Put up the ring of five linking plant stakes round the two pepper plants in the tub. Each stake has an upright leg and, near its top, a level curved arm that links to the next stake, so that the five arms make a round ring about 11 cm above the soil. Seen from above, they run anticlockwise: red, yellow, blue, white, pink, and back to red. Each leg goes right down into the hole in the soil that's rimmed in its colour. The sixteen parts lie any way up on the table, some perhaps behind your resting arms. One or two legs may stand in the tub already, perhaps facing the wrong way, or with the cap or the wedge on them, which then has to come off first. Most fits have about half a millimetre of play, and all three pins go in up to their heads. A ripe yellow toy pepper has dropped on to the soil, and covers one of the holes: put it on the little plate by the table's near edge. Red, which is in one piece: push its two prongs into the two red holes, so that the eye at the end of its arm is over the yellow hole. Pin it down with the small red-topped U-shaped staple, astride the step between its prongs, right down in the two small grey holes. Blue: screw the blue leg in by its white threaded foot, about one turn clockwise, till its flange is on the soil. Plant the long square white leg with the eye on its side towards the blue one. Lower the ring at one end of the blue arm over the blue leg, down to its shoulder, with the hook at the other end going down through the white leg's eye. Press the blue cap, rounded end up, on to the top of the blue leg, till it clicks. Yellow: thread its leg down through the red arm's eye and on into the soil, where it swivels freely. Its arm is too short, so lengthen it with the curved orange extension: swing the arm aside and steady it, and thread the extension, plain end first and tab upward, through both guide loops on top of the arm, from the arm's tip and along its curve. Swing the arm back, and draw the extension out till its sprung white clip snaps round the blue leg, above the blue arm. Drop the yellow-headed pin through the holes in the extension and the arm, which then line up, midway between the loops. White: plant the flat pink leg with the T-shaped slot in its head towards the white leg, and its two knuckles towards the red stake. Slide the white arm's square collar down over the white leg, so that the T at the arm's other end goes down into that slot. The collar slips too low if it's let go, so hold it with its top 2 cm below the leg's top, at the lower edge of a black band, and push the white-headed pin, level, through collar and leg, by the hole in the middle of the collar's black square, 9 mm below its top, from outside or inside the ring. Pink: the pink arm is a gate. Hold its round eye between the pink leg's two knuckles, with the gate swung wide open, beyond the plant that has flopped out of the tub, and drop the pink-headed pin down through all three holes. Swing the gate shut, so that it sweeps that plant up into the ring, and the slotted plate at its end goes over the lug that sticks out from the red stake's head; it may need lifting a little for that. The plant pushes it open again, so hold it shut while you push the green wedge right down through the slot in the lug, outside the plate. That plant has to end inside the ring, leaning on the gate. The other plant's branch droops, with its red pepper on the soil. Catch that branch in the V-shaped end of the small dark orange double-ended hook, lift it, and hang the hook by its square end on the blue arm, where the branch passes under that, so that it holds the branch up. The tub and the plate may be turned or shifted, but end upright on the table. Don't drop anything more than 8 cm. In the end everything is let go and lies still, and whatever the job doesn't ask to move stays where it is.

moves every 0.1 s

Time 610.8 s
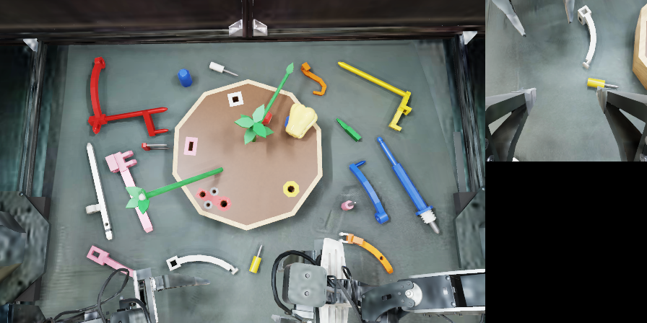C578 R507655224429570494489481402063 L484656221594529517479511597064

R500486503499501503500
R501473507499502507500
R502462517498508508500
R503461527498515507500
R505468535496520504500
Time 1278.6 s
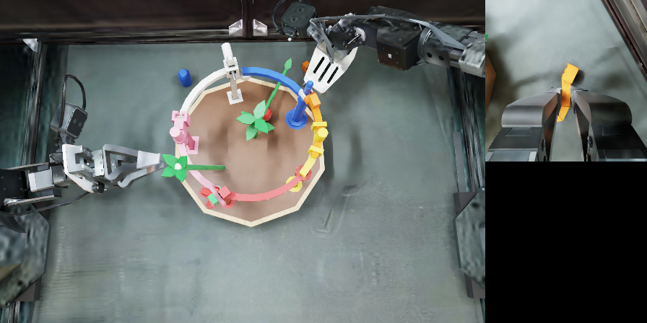C578 R532677328480597514444500417007 L465637277598500521500600500021

R500500499500500500493
R500501499500500500493
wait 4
R501491499 L492489497502499498500
R502483499 L483477495504498495500
R502477499 L482466494507498494500
R501472502 L484461498509498494500
R500472503 L488462498509498495500
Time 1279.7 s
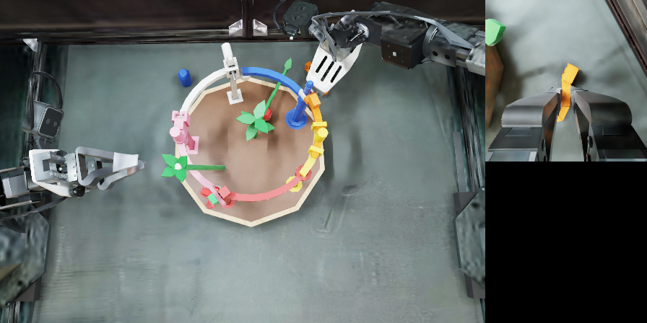C578 R533673326482598512444499417007 L460626274597492522507599508021

R499463504 L490455500512498496500
R498455503 L493447500515498497500
R496440502502505504493 L497438503517497498500
R494432499501509507493 L502435504517496499500
R494427497501514509493 L511435506515495503500
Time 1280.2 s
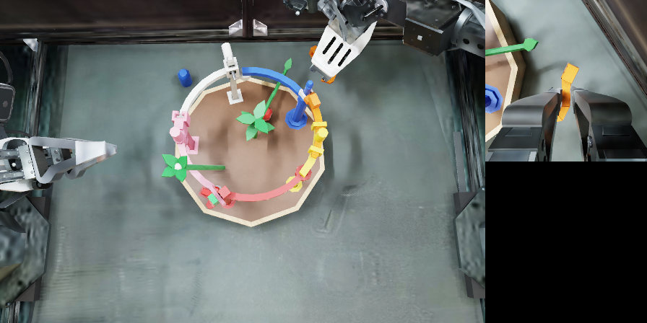C578 R533655325479597512438496422007 L458603274596485523508595530021

R494426495500517511493 L519436505512496507500
R494426493500518512493 L533444505508496512508
R493426492500518512493 L542451508505495515508
R494434493500516511493 L546465508502494514500
R494441493500513510493 L544475509502493513500
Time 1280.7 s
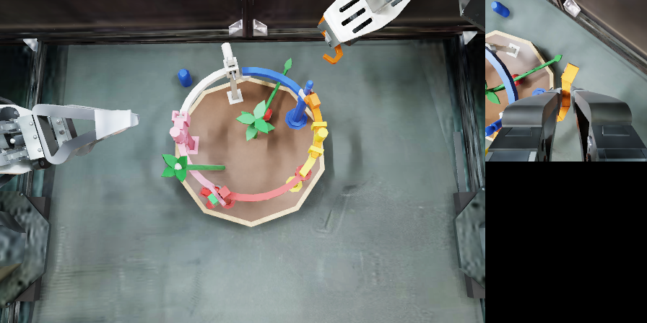C578 R530628322468594516420483442007 L472585276596502528487592537028

R495447493500511509493 L542482508501493512500
R495450493500511509493 L542486508500492510500
R495452492500512509493 L544489508501492509500
R495454491500512508493 L543490508502491508500
R495456491501512508493 L543491507505489508500
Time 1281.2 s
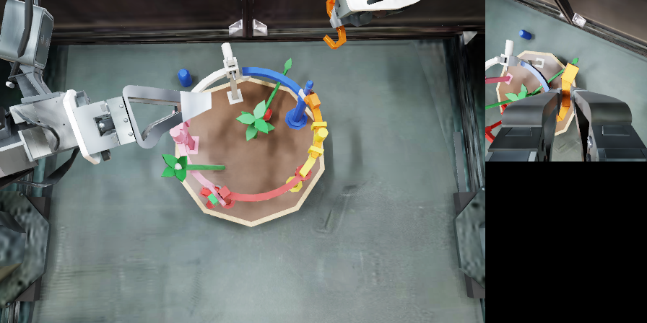C578 R528611318461590519413471460007 L490583279590519539467589532028

R495458490501513509493 L543492508504488507500
R495463491501512508493 L539492507504488505500
R494463488500514509493 L539492507505485504500
R493463485500516510493 L540493507506481504500
R491467480500517511493 L536494506507479502500
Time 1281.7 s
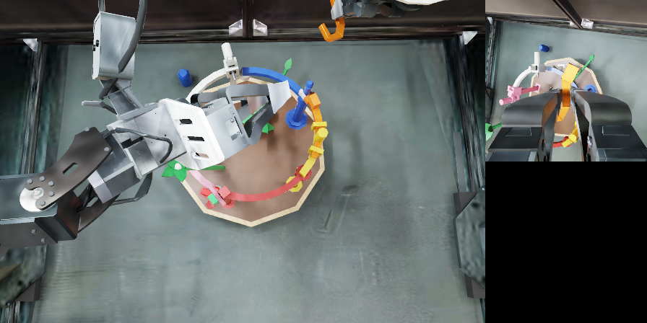C578 R525598312455586526411459483007 L508585283577526559451583527028

R489471477501517511493 L531494506508479501500
R488484474501516510493 L524494506509478499500
R489497473500513508493 L518494505509479497500
R494503482500508504493 L510490503506486496500
R499502493501503501493 L506492502507486496500
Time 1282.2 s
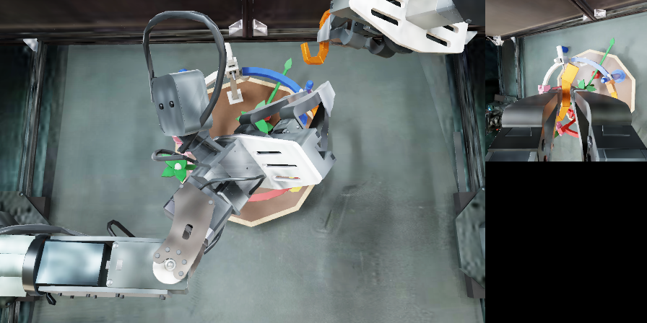C578 R519593301450580533415447501007 L517589284557521580442579520028

R503501501 L504492503508483495500
R503501503 L502495502510480495500
R503501502 L500496500511480494500
R503500502 L498495500511480492500
R503501502 L497495501512480491500
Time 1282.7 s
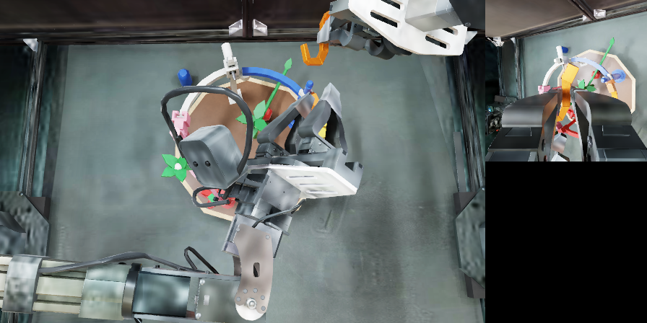C578 R520593301450580534415447502007 L518594286532508594440579514028

R503501502 L496493501511480489500
R503500501 L496493501511482489500
R502501501 L496489500507488491500
L497489501505491492500
L497489502505493492500
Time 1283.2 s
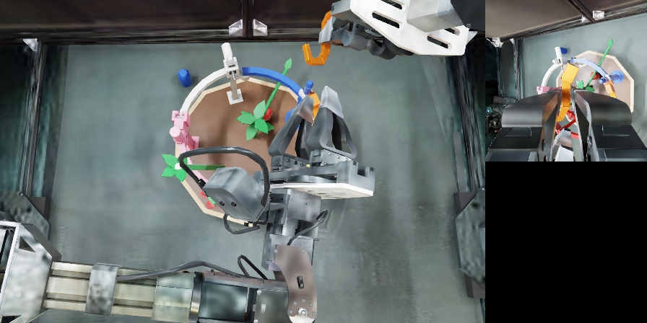C578 R520593301451580534415447502007 L518596286513495599444582511028

L497491504505492492500
L496488504504494493500
L495486503502496494500
L495485504501498495500
L495485505501498496500
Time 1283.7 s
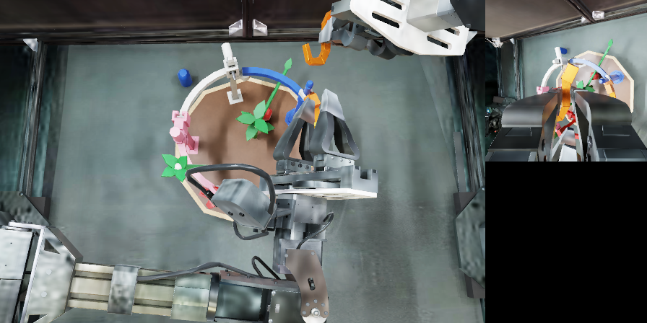C578 R520593302451580534415447502007 L518598286508492599446583511028

L496485504501499496500
L496485504501499496500
L496485504501499496500
L496485504501499496500
L495484504501498496500
L495484504501498496500
L495485504501499496500
L495485504501499496500
L495485504501499496500
L495485504501498497500
L495486504501498497500
L495486504501499497500
L495486504501499497500
L495486505501498497500
L495485504501498496500
L495486504501499497500
L495485504501499497500
L495486504501499497500
L495485504501498497500
L495485504501498496500
L495485504501499496500
L495485504501499497500
L495485504501499497500
R501503497500500501493 L495485504501498497500
R502506494 L495485504501498497500
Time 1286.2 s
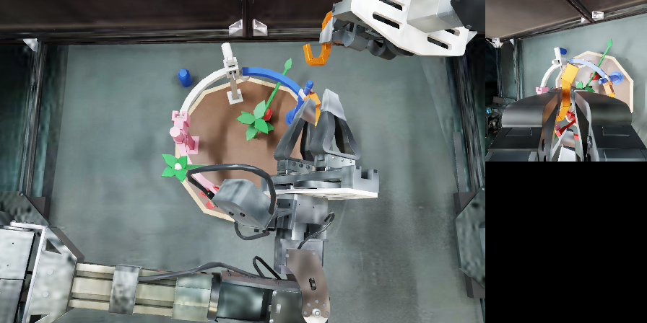C578 R521594301451580535415447501007 L518597286508492599446584511028

R502507492499500502493 L495485504501499497500
R501507490 L495485504501499497500
R501507489499501503493 L495485504501499497500
R500508489 L494485504501498496500
R499505488 L494485504501498496500
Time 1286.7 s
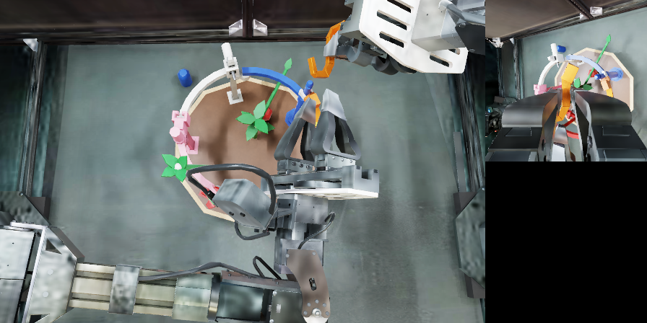C578 R522597299449579535417445503007 L518597286508492599446584511028

R498503488 L494485505501498497500
R498501487 L495486504501499497500
R498501488 L495485505501499497500
R497501490 L495486504501499497500
R498501491 L495486504501498497500
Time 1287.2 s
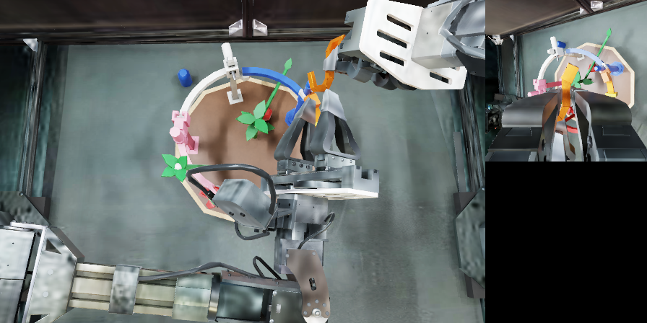C578 R522598295449579535417444503007 L518597286508492599446584511028

R498501490 L494485504501498496500
R498502489 L495485504501499497500
R497502488 L495485504501499496500
R498501491 L495486504501499497500
R498501494 L495485504501499497500
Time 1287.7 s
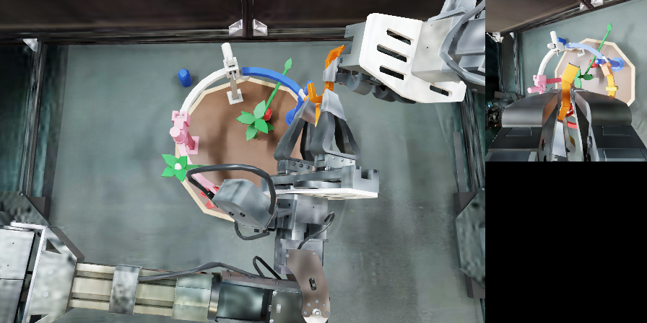C578 R521598292448578535417444503007 L518597286508492599446584511028

R499501497 L495486504501498497500
R499501498 L494484504501498496500
R498501498 L495485503501499497500
R499501498 L495485504501499497500
R499501498 L495485505501499497500
R499501498 L494485504501498497500
R499501497 L494485504501498497500
R498501497 L495486504501499497500
R498501498 L495485504501499497500
R499500498 L495486504501499497500
R499500498 L494485504501498497500
R499500498 L495486504501498497500
R499500498 L495485504501499497500
R498501498 L495485504501499497500
R499501498 L495486504501499497500
R499501498 L494485504501498497500
R499500498 L495486504501498497500
R499500498 L495485504501499496500
R499501498 L495485504501499497500
R499499498 L495485504501499497500
R499500498 L495485504501499497500
R499501498 L494485504501498497500
R499501498 L494485504501498497500
R499500498 L495485504501499497472
R498500498 L495485504501499497472
R499500498 L495486504501499497485
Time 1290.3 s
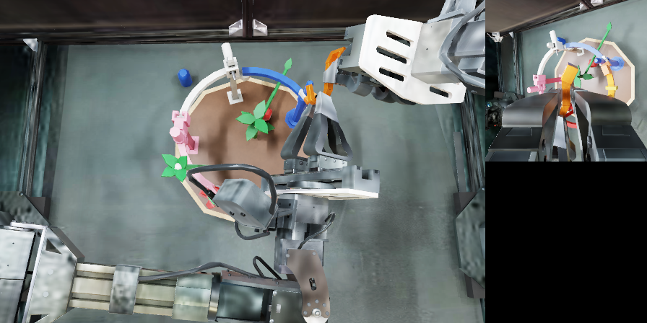C578 R522598292449579535417444503007 L519597286508491599446584511005

R499500498 L494485504501498497500
R499500498 L494485504501498497500
R498500498 L494485504501498497500
R499499498 L494485504501498497496
R499500498 L494485504501498497496
R499499498 L494485504501498496496
R499500498 L494485504501498496496
R498500498 L494485504501498496496
R498500498 L494485504501498496496
R499499498 L494485504501498497496
R499500498 L494486504501499497496
R499500498 L494486504501499497496
R499500498 L495487504501499497496
R499500498 L494487505501498497496
R499500498 L495486504501499497496
R499500498 L494486504501499497496
R499500498 L494486504501498496496
R499500498 L495486504501499497496
R499500498 L495487504501499497496
R499500498 L495486504501499497496
L495486504501499497496
R499500498 L495486504501499497496
R499500498 L495486504501499497496
R499500498 L495485504500499496496
R499500498 L495487504500499497496
L495487504501499497496
R499500498 L495488504500499497496
R499501498 L495487504500499497496
R499500498499500500515 L495487504500499497496
R499500498499500500515 L495488504500499497496
R499500498499500500512 L495487503501499497496
R499500498 L497490501
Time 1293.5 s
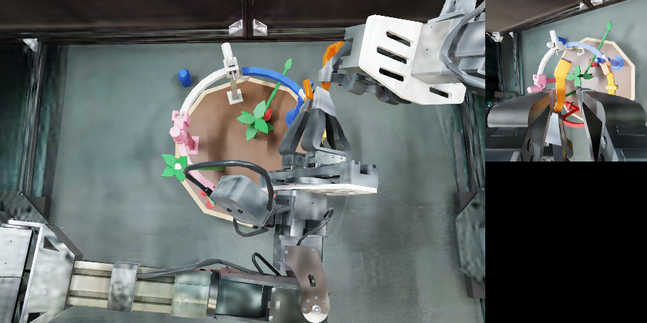C578 R521598292449579534417444503021 L518596287507491599447584512005

L498491500
L498492500
L498492500
L498492500
L498492500
L498492500
L497492500
L498492500
L498492500
L497492500
L498492500
L498492500
L497492500
L498492500
L498492500
L498492500
L498492500
L498492500
L498492500
L497492500
L498492500
L498492500
L498492500
L498492500
L498492500
L498493500
L497492501
L498493500
R505492497 L498492500
R510483493 L498492500
R514476491 L498493500
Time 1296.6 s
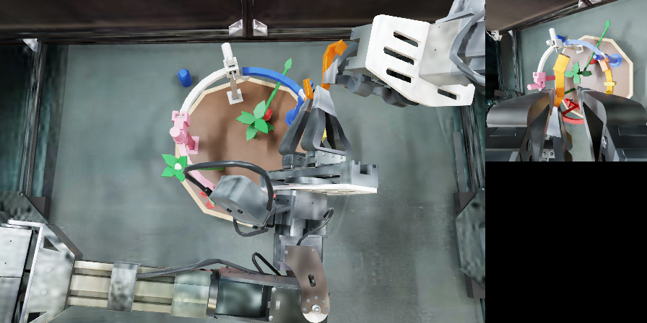C578 R523596290449579533417445504021 L518596287507490599447584512005

R516473489 L498493500
R516487489496499500500 L497489498504501499496
R517502489491498499500 L497485495509502499496
R518513487486497498500 L498482491514504499496
R521518485483496498500 L499481487517506500496
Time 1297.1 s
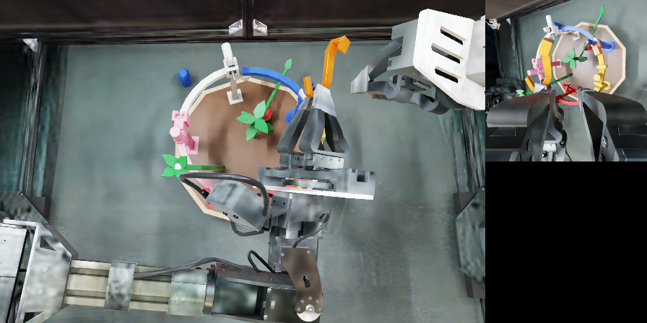C578 R529592284448582523416445506021 L517593286509479597448582523005

R522519480481495499500 L501481482519508500496
R521517478479494501500 L501480478520510501496
R519512475479493503500 L502483474519511501496
R516508475479493505500 L503484471519512501496
R513504474480493507500 L504487468518513501496
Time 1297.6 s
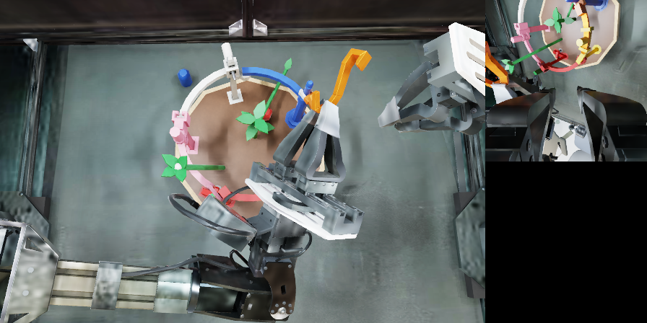C578 R537596275444582494418445511021 L519587279523452585451570552005

R511500474481493508500 L504489466518514501496
R510495475482493511508 L503491465517515502496
R508492477483493512508 L503494464516516502496
R507488479484493514505 L502497461515517502496
R506485481485494515500 L501500461514517503496
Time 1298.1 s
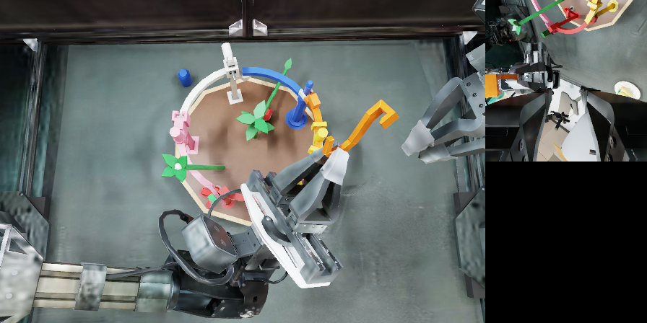C578 R540591266433568470427434515029 L521586266542435563463552577005

R506482483487494517500 L500503460514517503496
R505481485488495518500 L499504459513517503496
R505478488489496519500 L498506462511516503496
R505477489490496519500 L497506464509515503496
R505479493491497518500 L497503476505510502496
